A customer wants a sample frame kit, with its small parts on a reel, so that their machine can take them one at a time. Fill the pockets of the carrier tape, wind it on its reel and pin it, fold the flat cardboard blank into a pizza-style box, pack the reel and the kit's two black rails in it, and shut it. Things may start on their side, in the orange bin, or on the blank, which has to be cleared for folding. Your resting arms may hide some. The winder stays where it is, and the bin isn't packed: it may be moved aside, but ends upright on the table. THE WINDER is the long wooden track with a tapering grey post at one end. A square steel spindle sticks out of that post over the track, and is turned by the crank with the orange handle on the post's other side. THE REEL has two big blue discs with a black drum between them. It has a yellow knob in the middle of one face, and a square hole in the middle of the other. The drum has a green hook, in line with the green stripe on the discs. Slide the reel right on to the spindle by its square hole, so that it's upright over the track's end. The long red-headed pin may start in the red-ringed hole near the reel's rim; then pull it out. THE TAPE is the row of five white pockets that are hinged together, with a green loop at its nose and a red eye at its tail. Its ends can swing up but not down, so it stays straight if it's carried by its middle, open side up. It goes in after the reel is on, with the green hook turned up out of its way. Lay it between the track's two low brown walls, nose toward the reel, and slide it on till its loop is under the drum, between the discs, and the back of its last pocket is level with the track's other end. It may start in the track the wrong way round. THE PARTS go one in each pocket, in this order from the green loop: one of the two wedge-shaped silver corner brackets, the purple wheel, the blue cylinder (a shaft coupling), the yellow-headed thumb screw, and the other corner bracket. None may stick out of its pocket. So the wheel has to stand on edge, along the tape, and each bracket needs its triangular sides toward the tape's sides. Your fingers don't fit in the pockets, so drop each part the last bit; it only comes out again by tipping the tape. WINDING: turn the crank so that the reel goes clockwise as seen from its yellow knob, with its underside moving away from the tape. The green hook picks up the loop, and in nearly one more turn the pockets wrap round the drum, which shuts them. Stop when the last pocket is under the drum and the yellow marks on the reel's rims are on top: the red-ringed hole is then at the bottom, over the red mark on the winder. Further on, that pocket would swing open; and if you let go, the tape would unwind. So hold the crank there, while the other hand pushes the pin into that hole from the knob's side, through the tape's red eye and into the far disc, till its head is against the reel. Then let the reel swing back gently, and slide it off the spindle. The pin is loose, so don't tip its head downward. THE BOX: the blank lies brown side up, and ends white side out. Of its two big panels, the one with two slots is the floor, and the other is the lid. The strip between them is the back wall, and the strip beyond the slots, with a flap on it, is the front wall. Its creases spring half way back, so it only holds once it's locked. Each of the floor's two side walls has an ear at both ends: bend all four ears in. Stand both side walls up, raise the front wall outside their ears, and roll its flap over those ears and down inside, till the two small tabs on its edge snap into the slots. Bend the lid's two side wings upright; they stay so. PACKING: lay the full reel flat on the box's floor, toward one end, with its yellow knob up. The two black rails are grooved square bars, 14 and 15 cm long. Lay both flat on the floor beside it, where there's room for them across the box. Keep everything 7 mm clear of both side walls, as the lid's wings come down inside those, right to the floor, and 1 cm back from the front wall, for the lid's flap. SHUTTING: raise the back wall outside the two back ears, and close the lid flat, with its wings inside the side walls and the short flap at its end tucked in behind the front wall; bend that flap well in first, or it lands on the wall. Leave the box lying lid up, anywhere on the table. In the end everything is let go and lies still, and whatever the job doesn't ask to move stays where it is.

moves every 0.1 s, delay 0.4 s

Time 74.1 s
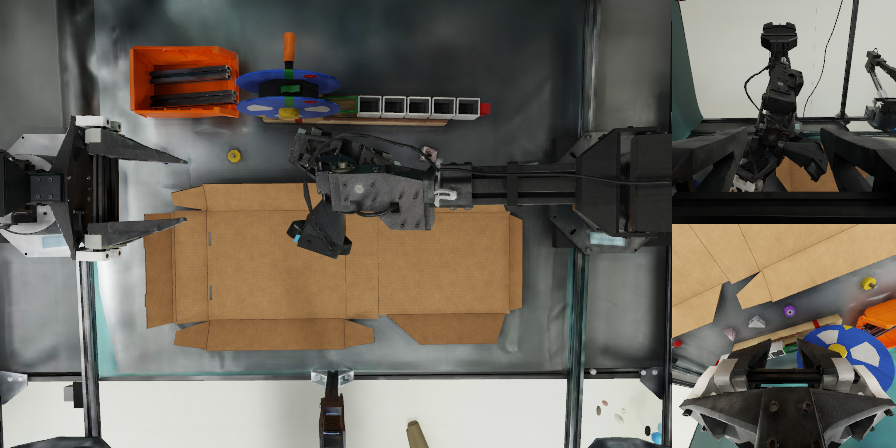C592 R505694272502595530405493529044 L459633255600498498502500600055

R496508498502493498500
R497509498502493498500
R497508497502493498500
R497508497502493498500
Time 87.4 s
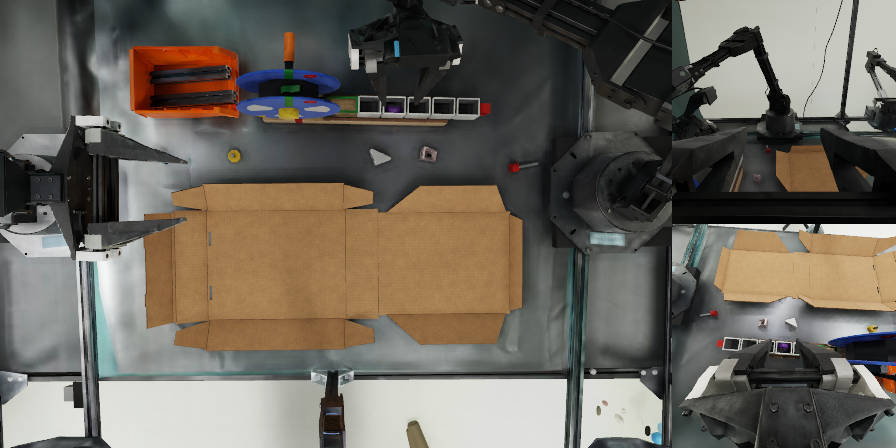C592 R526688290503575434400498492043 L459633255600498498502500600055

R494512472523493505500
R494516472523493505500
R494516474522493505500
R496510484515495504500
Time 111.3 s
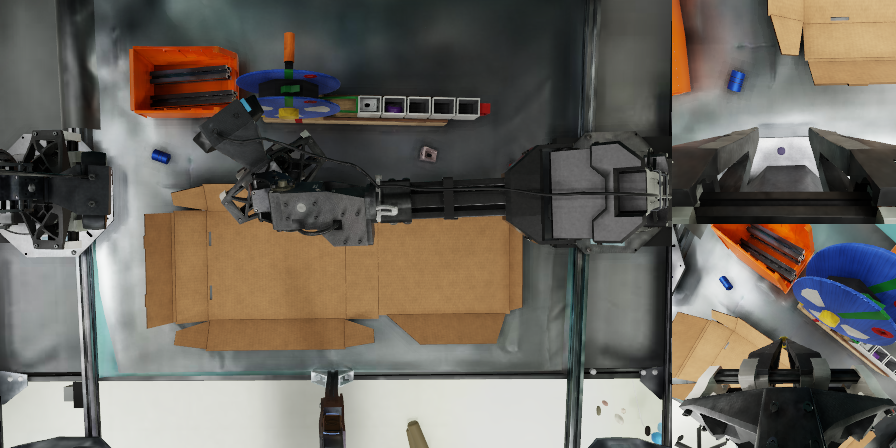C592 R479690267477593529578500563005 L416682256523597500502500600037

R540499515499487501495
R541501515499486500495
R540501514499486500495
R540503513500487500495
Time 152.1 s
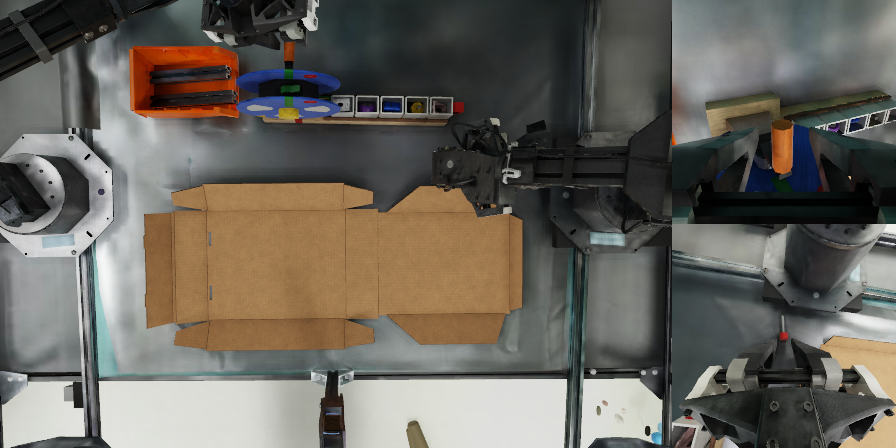C592 R577711267567574505514495401025 L486680310538592490408538502037

R506503500
R506503500
R506503500
R504502501
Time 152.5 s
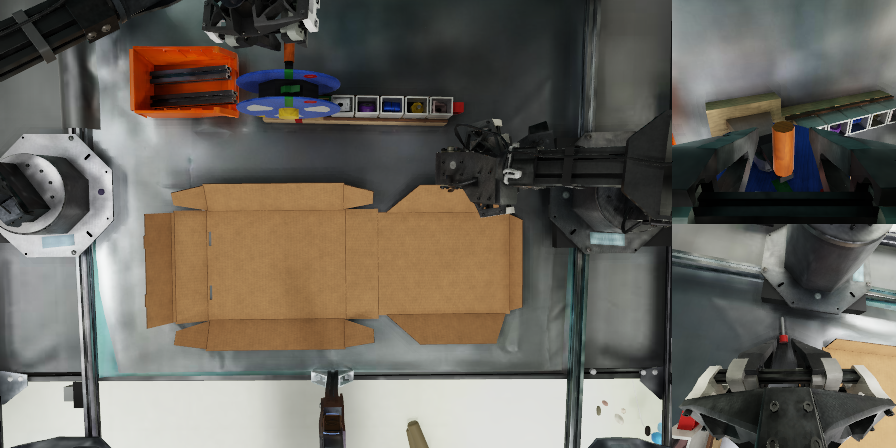C592 R578712267567574505514495401025 L486681310537592490407538503037

R503501500
R502501501
hold
hold
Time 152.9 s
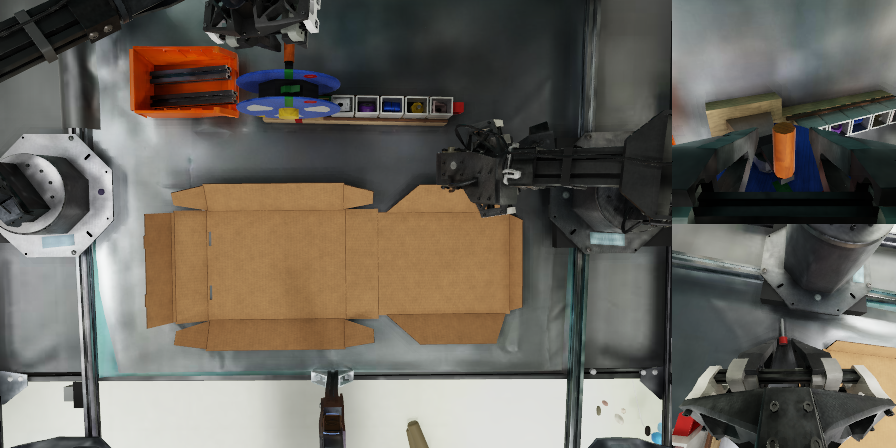C592 R579713267568573505514495401025 L486682310537592490407537503037

hold
R500500500500500499475 L500499500500500500463
R500500500500499499475 L500499500500500500463
R500500500500500500486 L500499500500500500477
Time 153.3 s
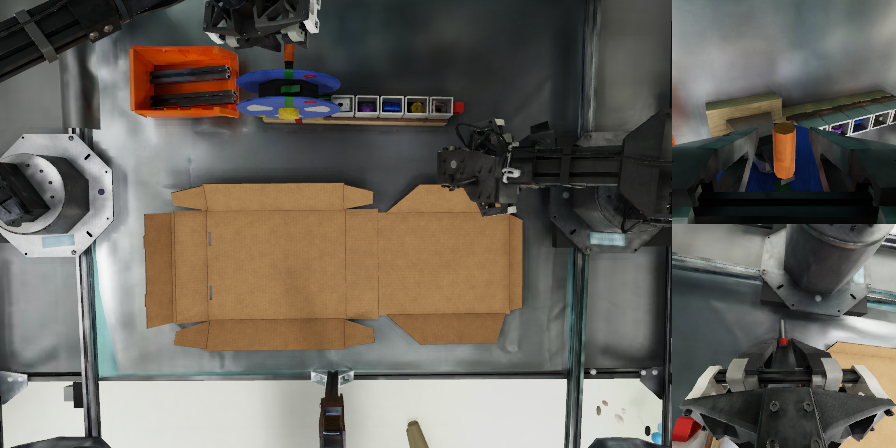C592 R580713267568573505513494401025 L486682310537592489407537503037

R499499500500500500487 L500499500500500500488
R499500500500500500487 L500499500500500500488
L500499500500500500488
hold
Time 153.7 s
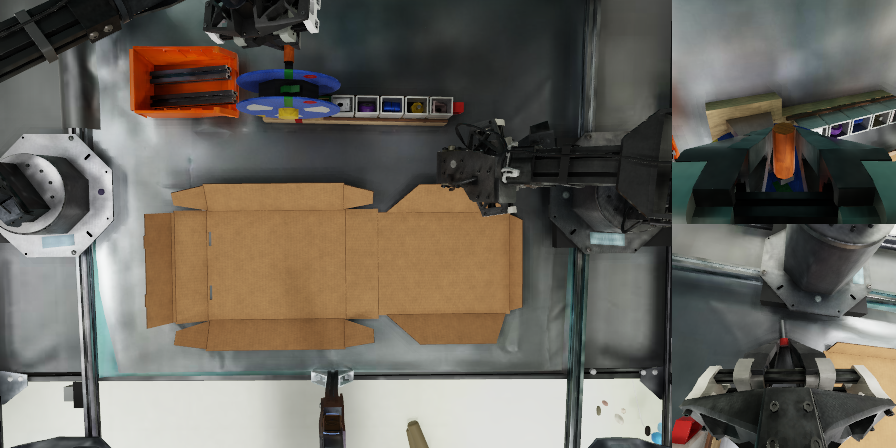C592 R580713267569573505513494401014 L486682310537592489407537503014

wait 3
R500485500 L508502500
R500471500 L515503500
R496462500500497501490 L519509499
R493460499500495502490 L518513500
R487470498500491502490 L514518500
R482481498500487502490 L511520499
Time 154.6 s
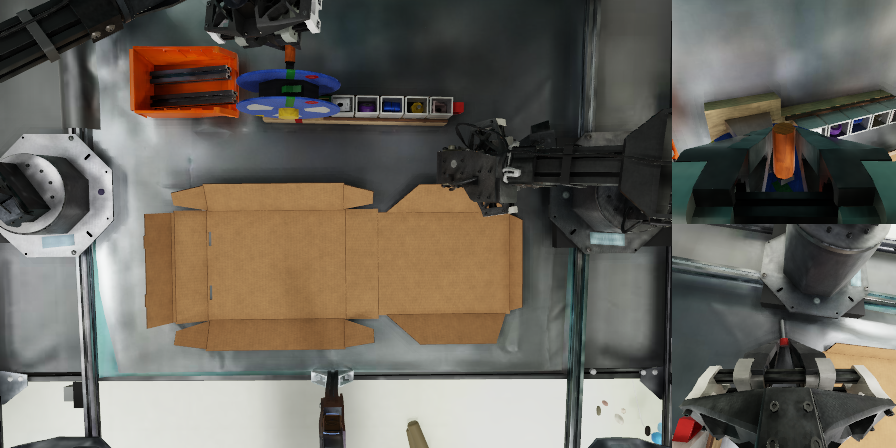C592 R580711267569572505513494401014 L487682310537592489407537503014

R479491497500485502490 L505522499
R478495497500485501490 L500522500
R478497497500485501490 L494522500
R479498497500484501490 L490521500
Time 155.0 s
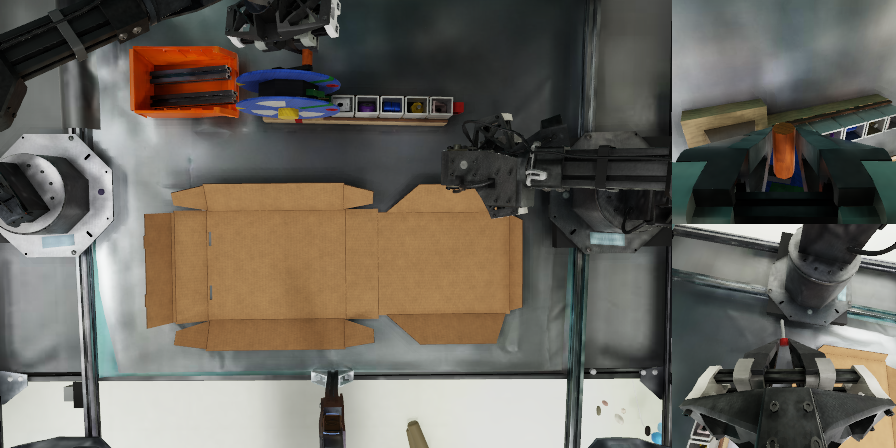C592 R577699267568572510520495402014 L493687309537592489407538503014

R478498497501484501490 L484519499
R478498497501484501490 L480516499
R478498497500485501490 L477510499
R478498497500485501490 L477504499
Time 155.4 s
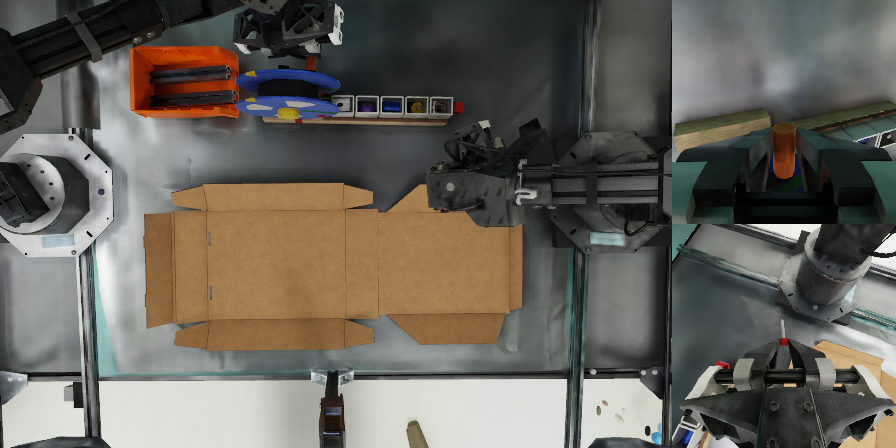C592 R570698266565573521536495407014 L493694309538592490408538503014

R478498497501485501490 L476498499
R478498497501484501490 L476492499
R478497497500484501490 L478487499
R478497497500484501490 L481482499
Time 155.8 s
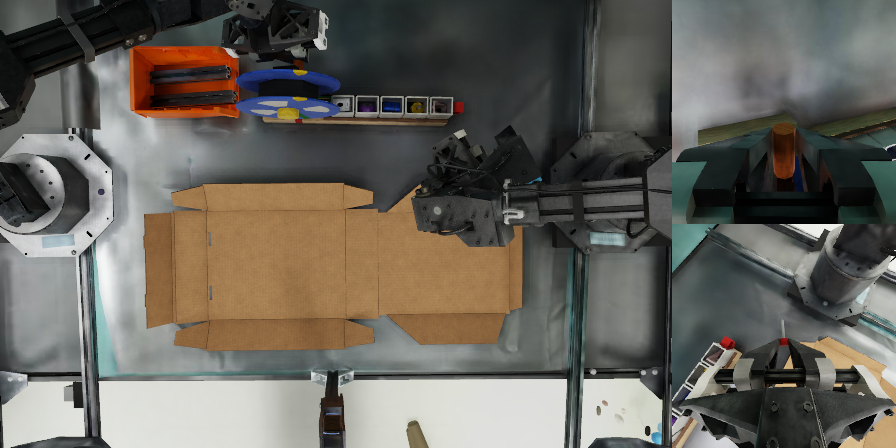C592 R563697266560573532552496414014 L487699310537592489407537503014

R477497497501484501490 L486478499
R477498497501484501490 L491475500
R476498497501485502490 L498473500
R476497496500485502490 L502473500
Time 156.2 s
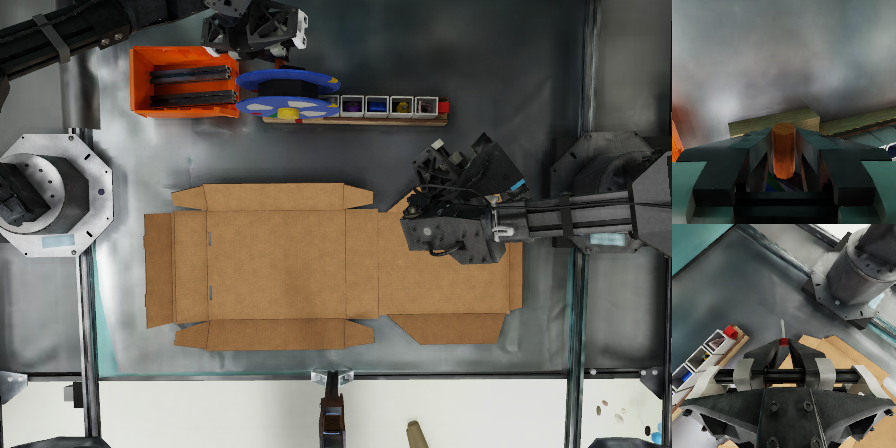C592 R557697265554573541564496423014 L480697310536593489407537503014

R475497496500484502490 L509474500
R475497496500484502490 L514475500
R475497496500484502490 L520478500
R475496496500484503490 L524481500
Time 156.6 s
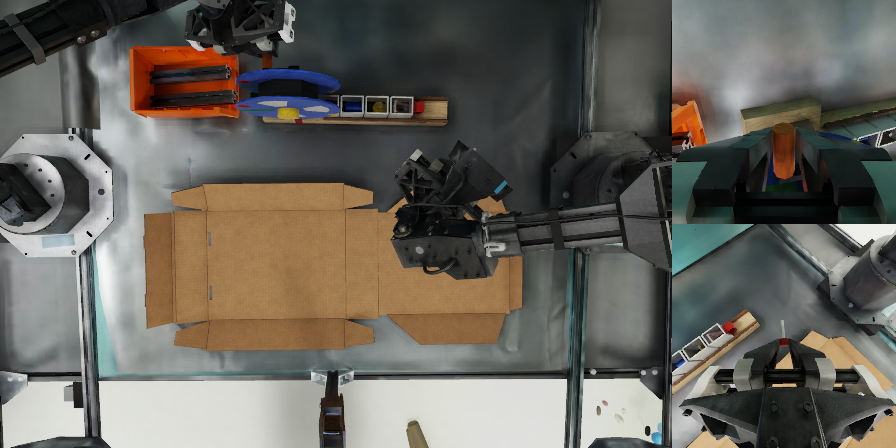C592 R549696265545573551577497437014 L477690310535593488407536503014

R474497495501484503490 L526490500
R472497495501484502490 L525497500
R468497496501485501490 L524504499
R464497497501486501490 L522508499
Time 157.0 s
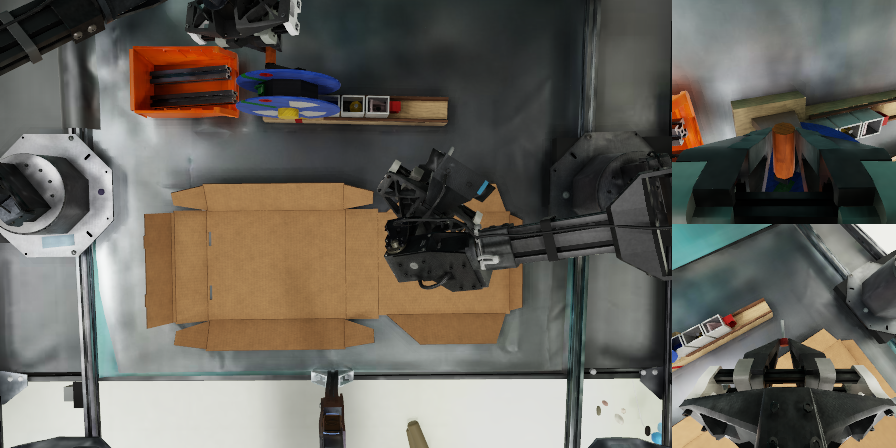C592 R543696264537573557586497449014 L480684310535593488407536503014

R461498498502489501490 L519513500
R460499499502491501490 L516517499
R460498500502492501490 L510521500
R460498500503493500490 L506523500
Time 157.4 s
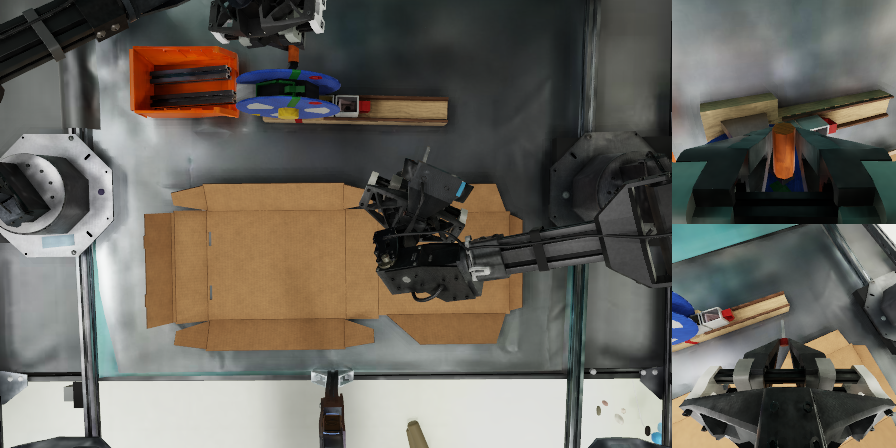C592 R534696264527573563593497464014 L489682310537592489407537503014

R460497501503494500490 L500523500
R461497503503494500490 L495524500
R461496504502494501490 L489522500
R461496504502494501490 L485521499
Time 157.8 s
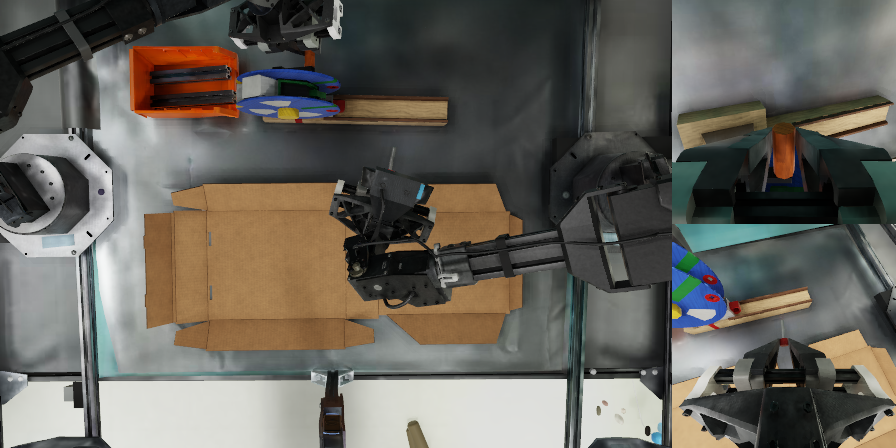C592 R520697263521571567597496474014 L494689309537592489407537503014

R460495504503494501490 L487514499
R460494504503494501490 L491508499
R460493503503494501490 L496503499
R461493503503495501490 L497502499
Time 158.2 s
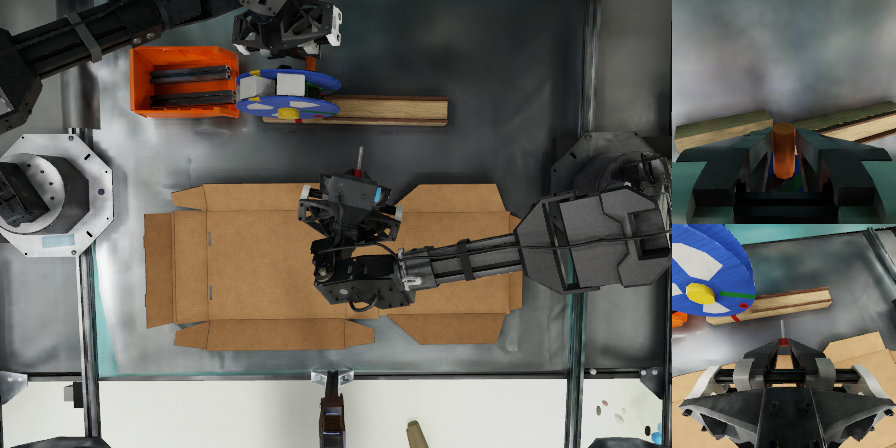C592 R508699264518569570598494481014 L492695309538592489408538503014

R472492502502497502490 L497501499
R477495505501497503490 L497501499
R478497507501496503490 L497501499
R478498508501496502490 L498501499
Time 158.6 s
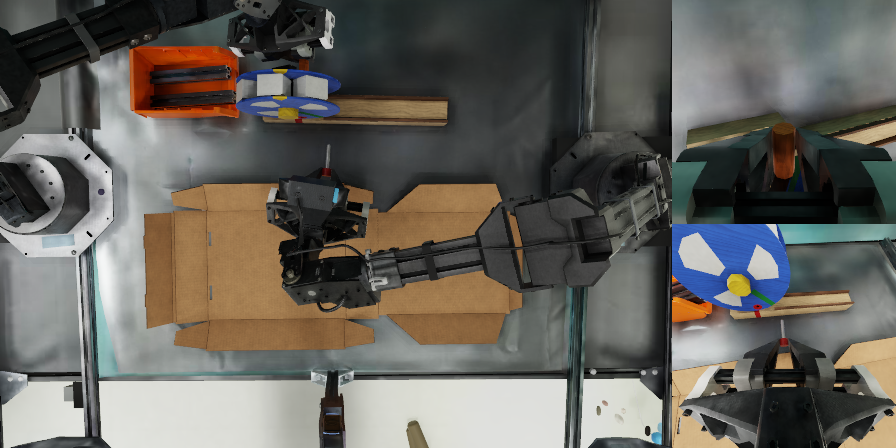C592 R497700264516566573599492486014 L491697309537592489407537503014

R483498509501498503490
R489497509501499504490
R492497507501499503490
R493496506501498503490
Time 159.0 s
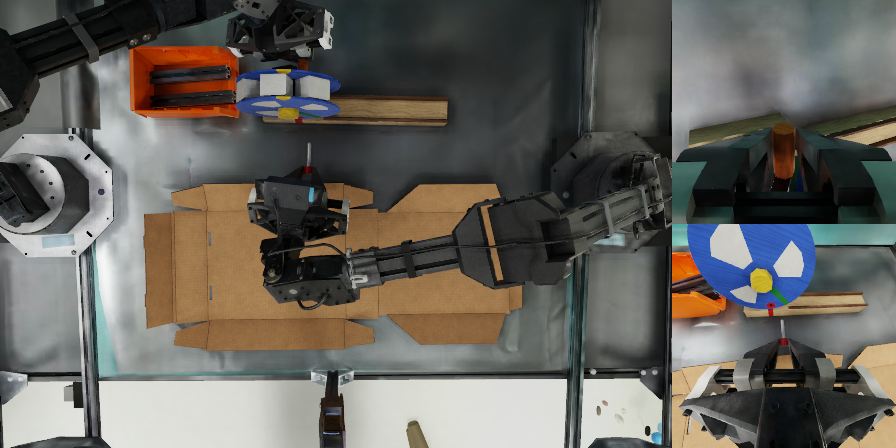C592 R490702265514565574599491489014 L490697309537592489407537503014

R493496506500499503490
R494496506500499504490
R495497507500499503490
R495496506501499503490
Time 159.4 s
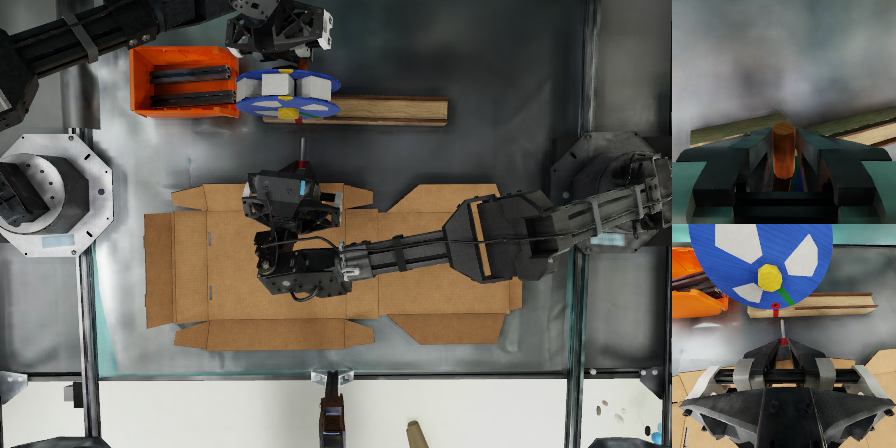C592 R488706268514565575599490490014 L490697309537592489407537503014

R496494503501499503490
R496492502501499503490
R496491501
R495490501500499503490
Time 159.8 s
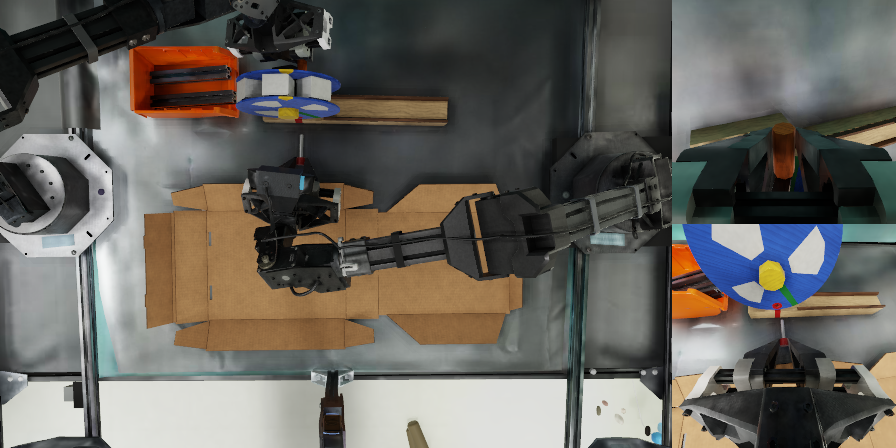C592 R488707269513565575599491490014 L490697309537592489407537503014

R495490501500499503490
R496491501
R497491501
R498491501
R498492501
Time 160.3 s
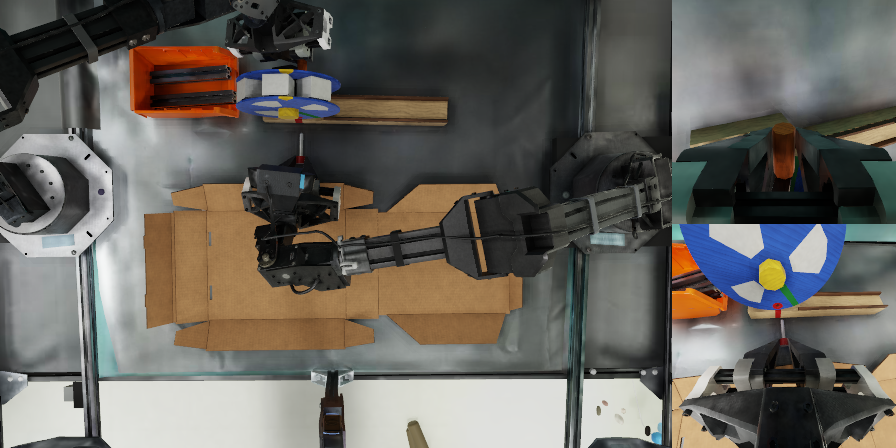C592 R488708270513565575599492491014 L490697309537592489407537503014

R499494500
R499497500
hold
hold
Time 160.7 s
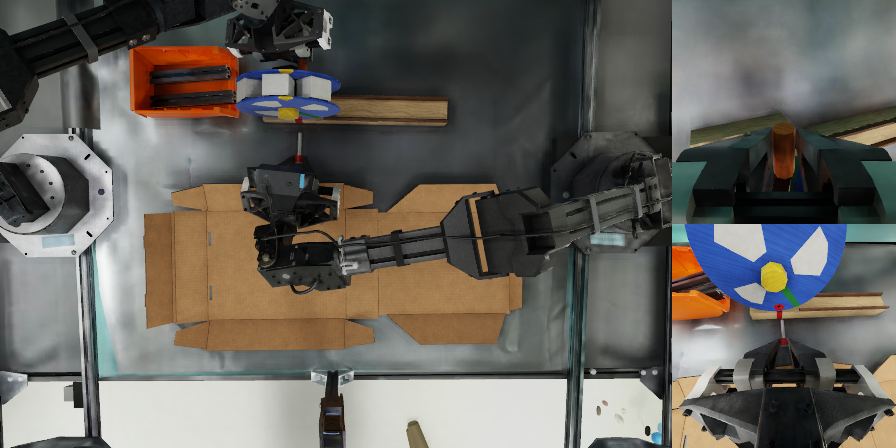C592 R487707270512565575599493491014 L490697309537592489407537503014

hold
R499499503
R499499506
R498499508
R498499509
R498500508501499499490
R498500508
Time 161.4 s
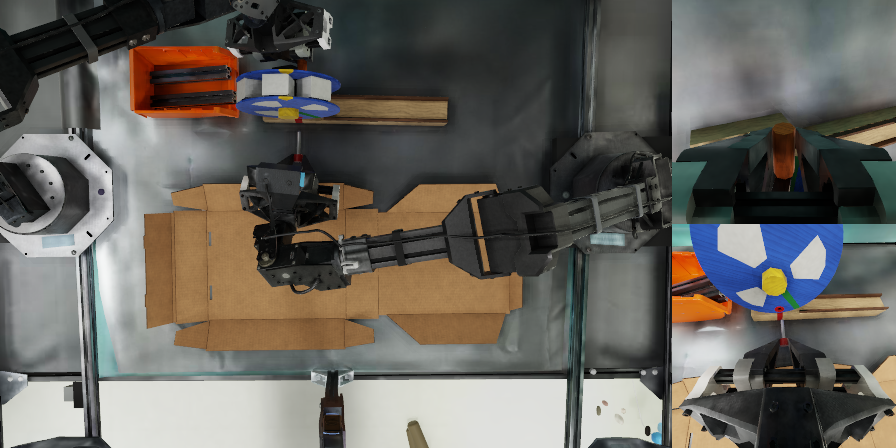C592 R487706271511565575599494491014 L490697309537592489407537503014

R499501505
R499501502
hold
hold
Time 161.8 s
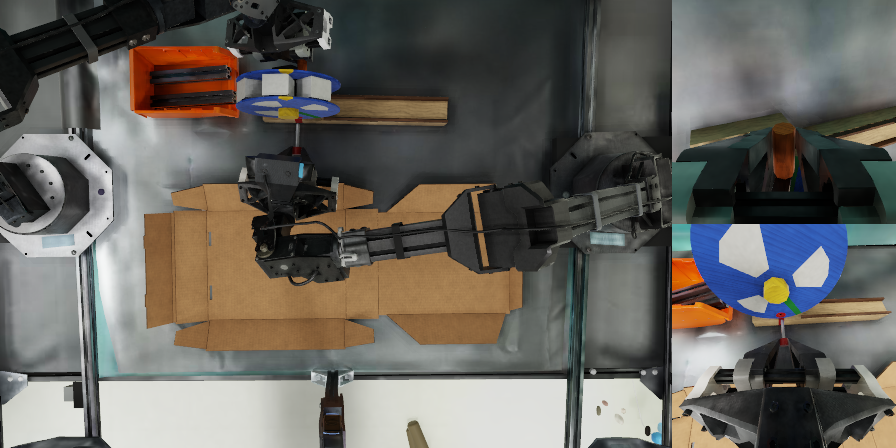C592 R486706274511565575599494490014 L490697309537592489407537503014

hold
hold
hold
hold
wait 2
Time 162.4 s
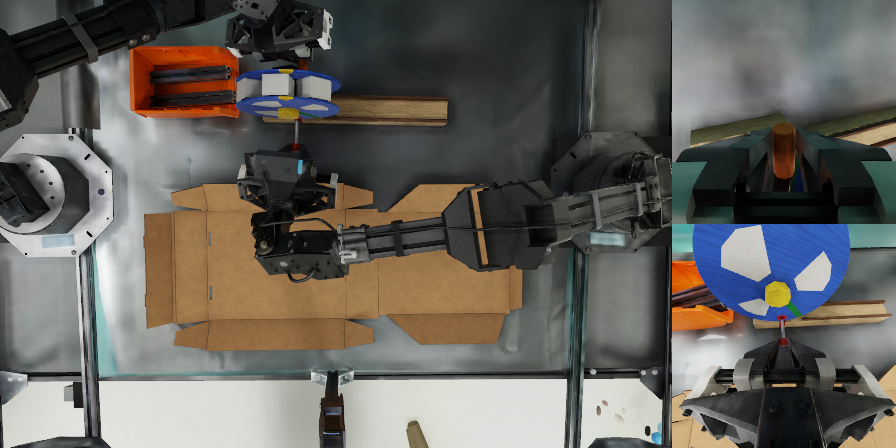C592 R486705275511565576599494491014 L490697309537592489407537503014

R500501503
R500501506
R500501505
R502502508
R502502509
R502501507
R502500505
R502500503
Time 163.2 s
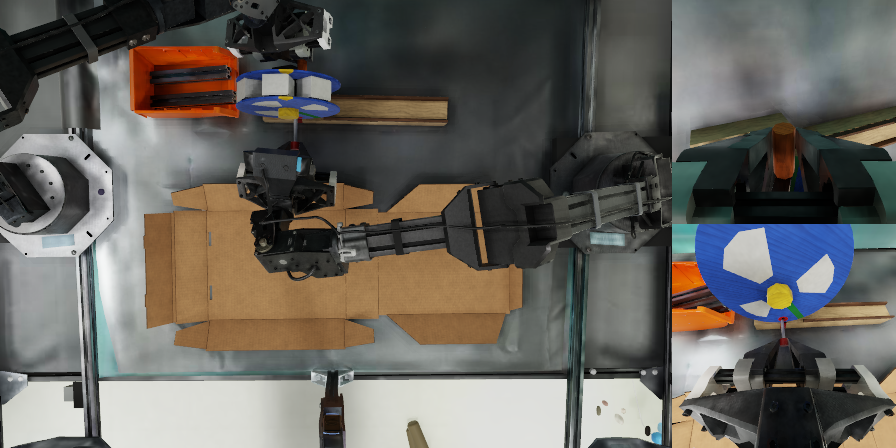C592 R486705276510565576599494491014 L490697309537592489407537503014

R502500503
R502500503
R502500503
R502500503
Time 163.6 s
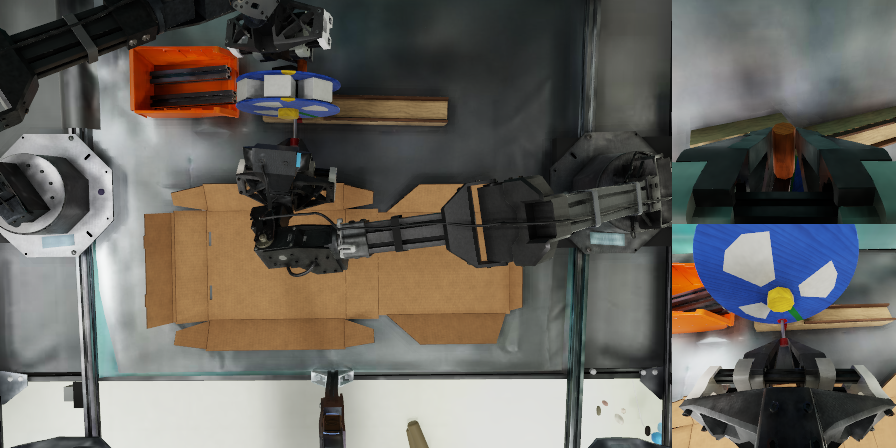C592 R486706277510565576599494492014 L490697309537592489407537503014

R502500503
R501500502
hold
R500501498
R500501498
R500500498
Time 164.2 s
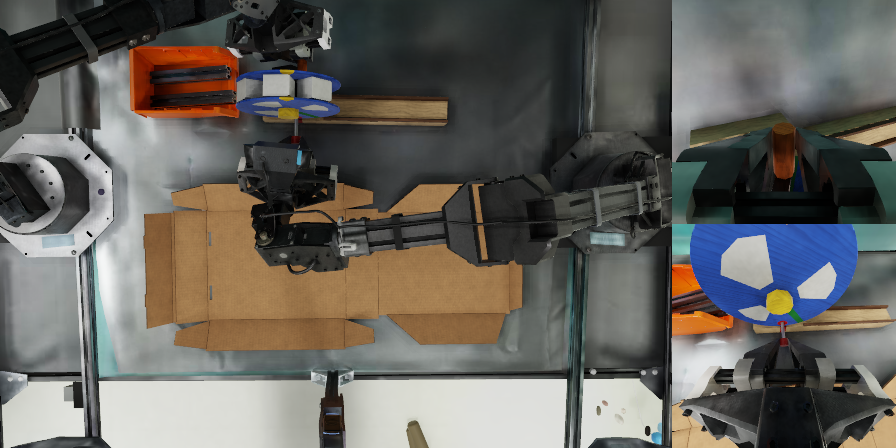C592 R486706278511564576599493491014 L490697309537592489407537503014

R500500498
R500500498
R500500498
R500500498
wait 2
R500500503
R499500507
R499499509
R499499513
R500499515
R500499517
R501498515
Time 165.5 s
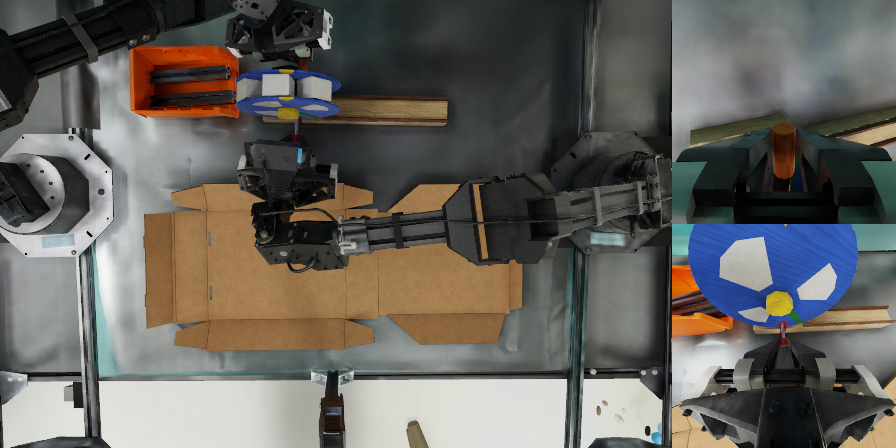C592 R486706279511565576599493492014 L490697309537592489407537503014

R501497513
R499498511
R498499510
R499499510
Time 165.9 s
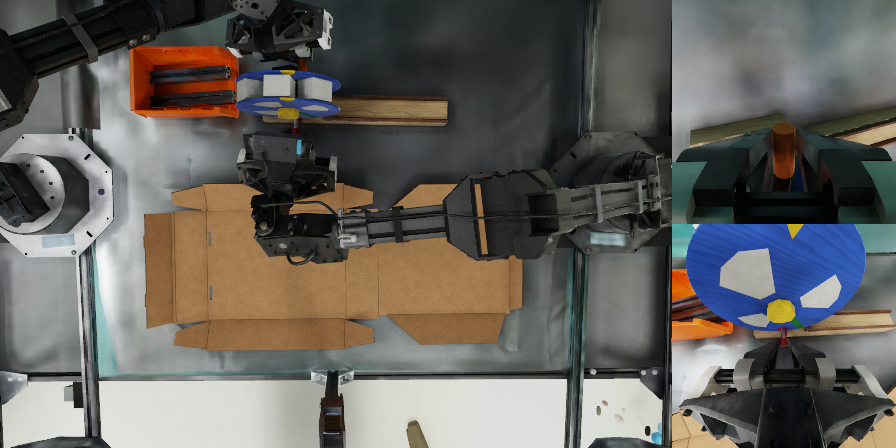C592 R486706282511565575599493492014 L490697309537592489407537503014

R500500509
R500499509
R500499509
R501499509
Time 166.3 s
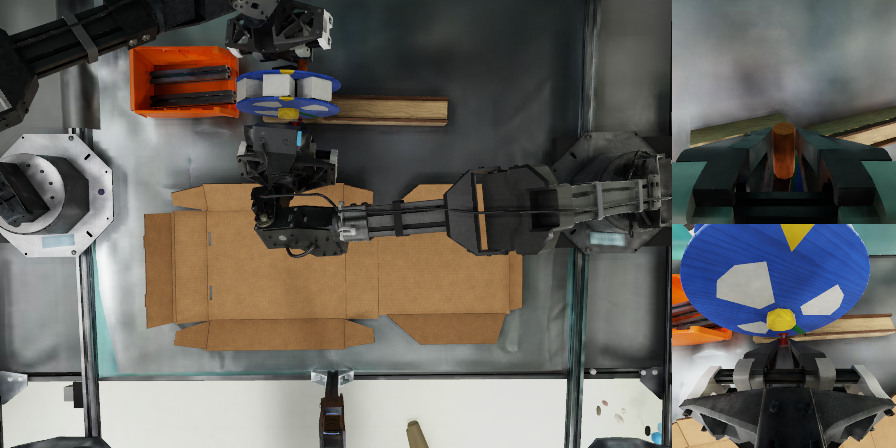C592 R486706284511565575599493491014 L490697309537592489407537503014

R500498508
R500499507
R500499506
R500499506
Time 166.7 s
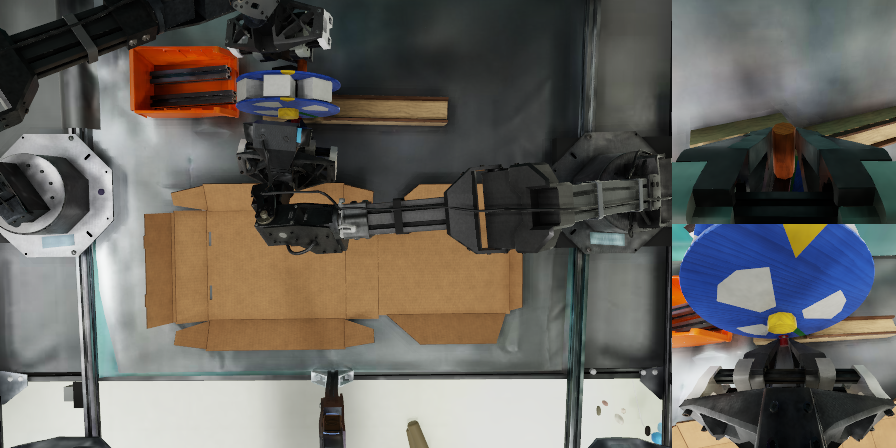C592 R486706285511565575599493492014 L490697309537592489407537503014

R500499506
R500499505
R500499505
R500499505
R500499504
R501499504
R501500503
R500499503
R501500503
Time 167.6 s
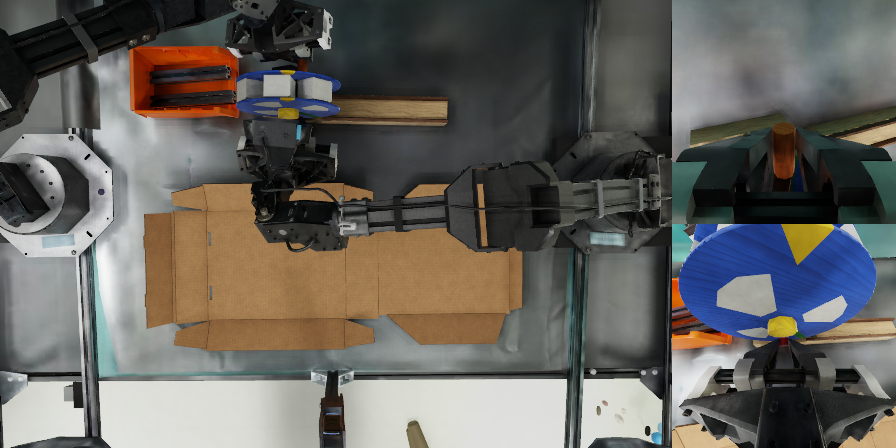C592 R486706286511565575599493492014 L490697309537592489407537503014

R500500503
R500500503
R500500503
R500500503
R500500503
R500500503
R501500502501501501517
R501500502501501501517
R500500501500500500513
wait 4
R500493489
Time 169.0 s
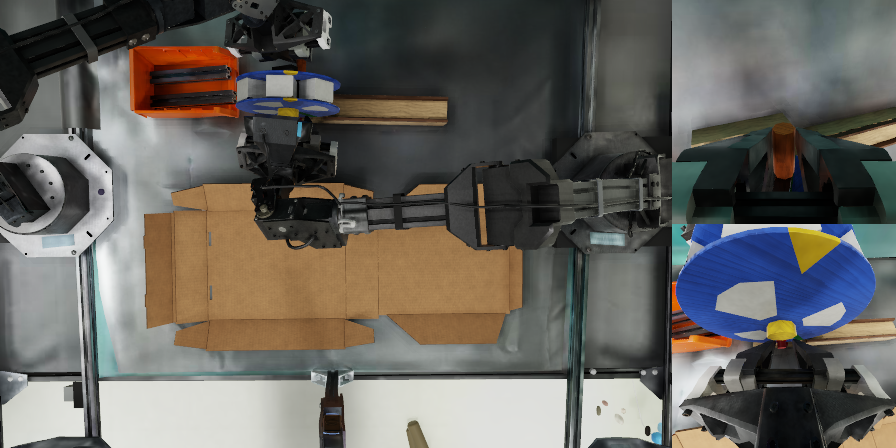C592 R486705287511565576599494491029 L490698310537592489407537503014

R500486481
R500480473
R499475465499496501500
R506479461496488499500
R514484459494480497500
R520491463493476495500 L505496499
R523495467492475495500 L510491500
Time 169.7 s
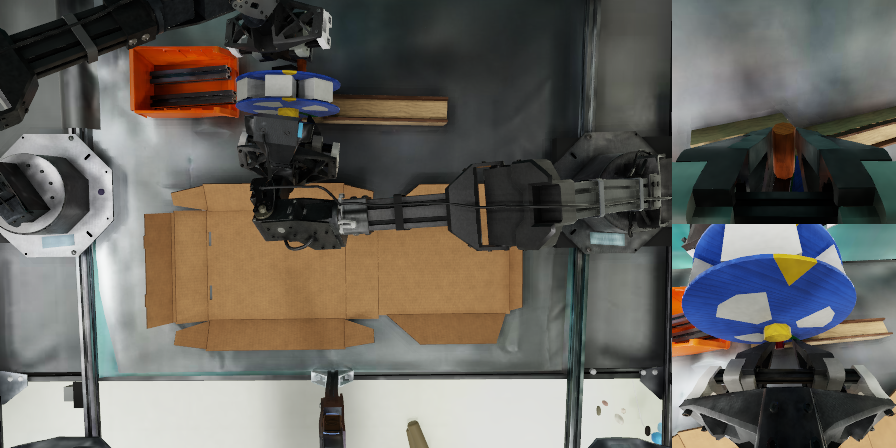C592 R487702286514564575599493488029 L490698310537592489407537503014

R524497471492476495500 L513486500
R525499472492476494500 L512485501
R525500471492475494500 L508485500
R525500470491475494500 L505484501
